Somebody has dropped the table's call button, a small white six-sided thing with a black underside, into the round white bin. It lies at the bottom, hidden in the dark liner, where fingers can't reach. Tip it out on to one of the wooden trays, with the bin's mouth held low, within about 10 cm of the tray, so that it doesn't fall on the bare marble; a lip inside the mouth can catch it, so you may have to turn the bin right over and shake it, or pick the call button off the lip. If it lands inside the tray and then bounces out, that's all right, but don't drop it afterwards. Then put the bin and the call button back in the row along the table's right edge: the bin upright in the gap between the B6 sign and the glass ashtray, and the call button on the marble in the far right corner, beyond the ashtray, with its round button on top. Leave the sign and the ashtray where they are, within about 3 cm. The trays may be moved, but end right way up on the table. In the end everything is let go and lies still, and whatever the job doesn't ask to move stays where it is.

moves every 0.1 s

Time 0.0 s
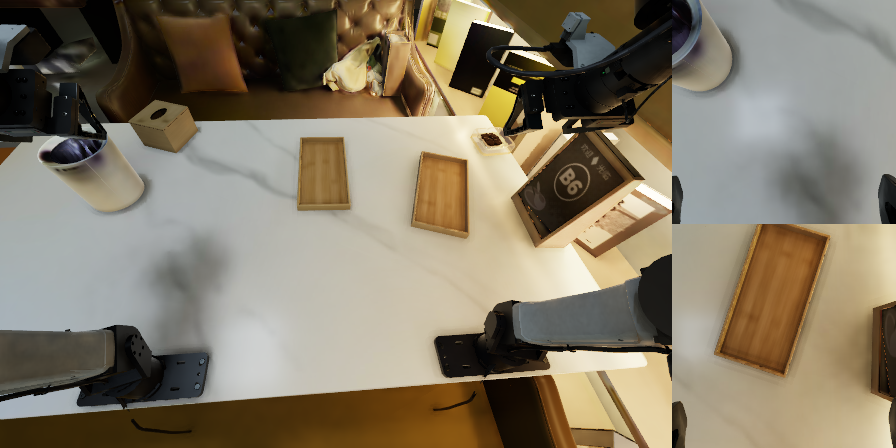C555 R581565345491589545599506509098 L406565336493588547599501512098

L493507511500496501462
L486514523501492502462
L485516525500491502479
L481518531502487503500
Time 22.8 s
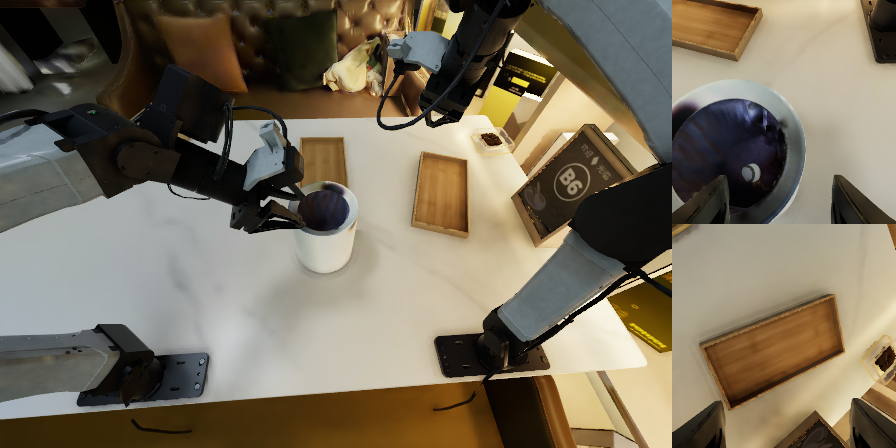C555 R543566360503592538545465582060 L489585314575564513513505401052

R482498503502486487500 L461496490491499508500
R478500501502484486500 L460498491491496508500
R476500501502482484500 L459502492489493509500
R470501499503480483500 L458510498488487510500
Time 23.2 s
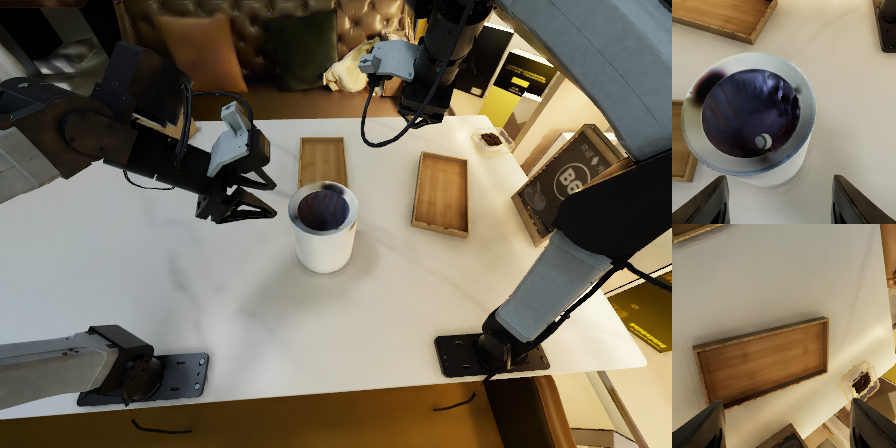C555 R534567359505591540525460588060 L478581316573566518520504402052

R468502498503479482500 L461515502487483510500
R470503495503479481500 L463521504487480511500
R470502495504479481500 L462526507486476512500
R471502493504479481500 L460530508484473512500
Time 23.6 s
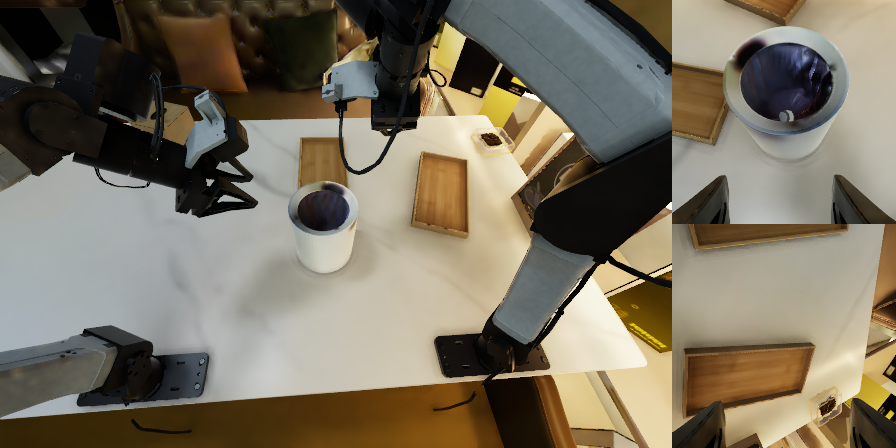C555 R521569356508590543498457590060 L471580320567569528536504407052

R471503492504479481500 L458533508483472511500
R472503490504480480500 L457534508484471511500
R473504489504480480500 L457533507485470510500
R474505487504480480500 L457531506486470509500
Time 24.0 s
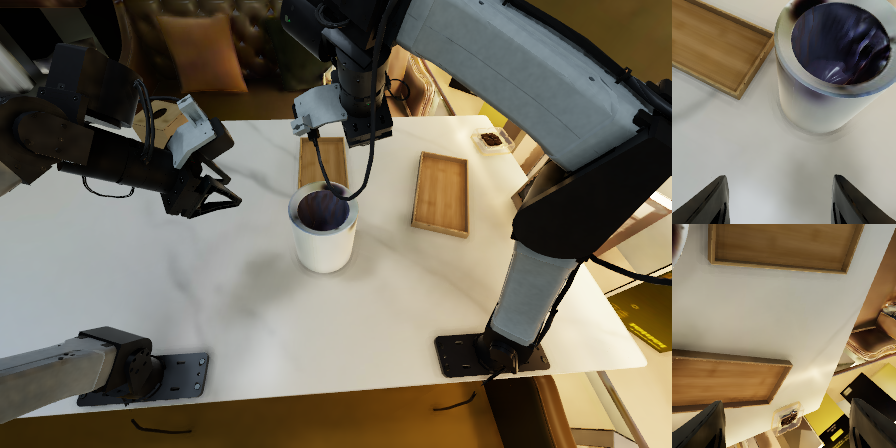C555 R509571352511587548471457585060 L461585325555574538557499418052

R476506485504480479500 L457528508487470508500
R477506483505480479500 L456527508488469508500
R478506482505480478500 L456527507488469507500
R479507481505480478500 L455526505489469507500
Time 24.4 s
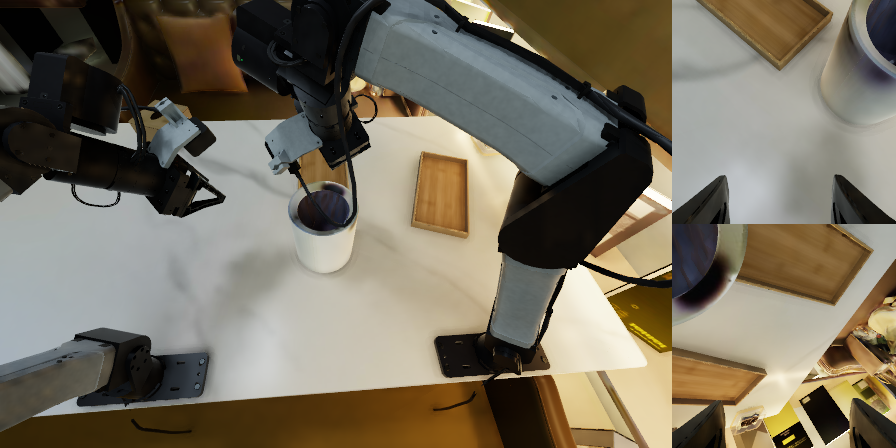C555 R499574345512584553447460575060 L452588330542577547577498436052

R481510481505480477500 L455525504490469507500
R483511479505480476500 L458524502490472506500
R484512478506480475500 L461523501491474506500
R485515477506480474500 L467521499491479505500
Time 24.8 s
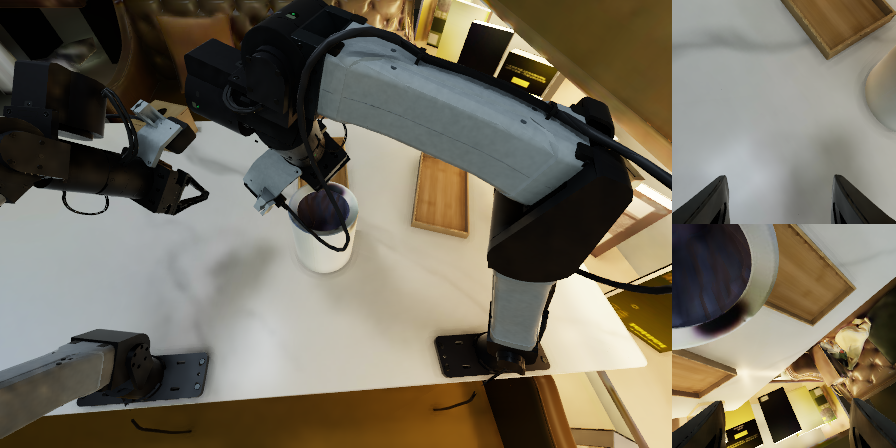C555 R490577336513580559427467560060 L443590333529579554589498455052

R486517476506480473500 L473520498491483505500
R487516476507481473500 L479518496492487504500
R488514475508481474500 L483518495492490504500
R490512475508481474500 L486518495492492504500
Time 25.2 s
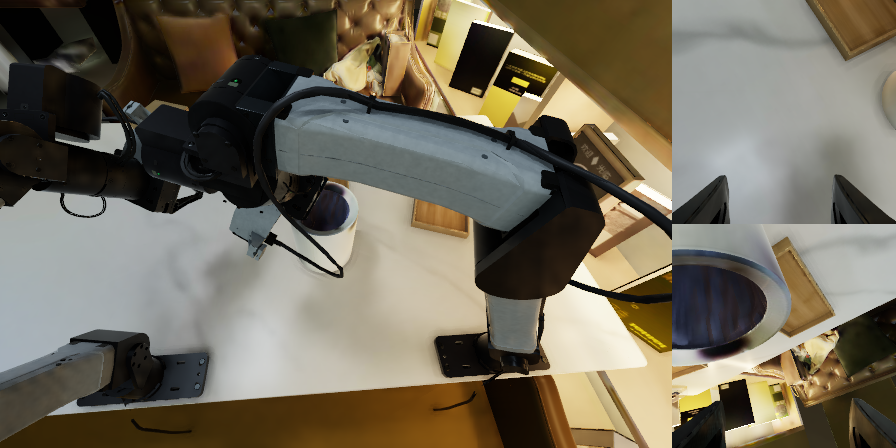C555 R482581326513575565411479541060 L440591334525579556592498462052

R493511477508482475500 L487517495492493504500
R497508485508486478500 L487517495492494504500
R500507488508488480500 L487517494492494504500
R501506491508490481500 L488517494492494504500
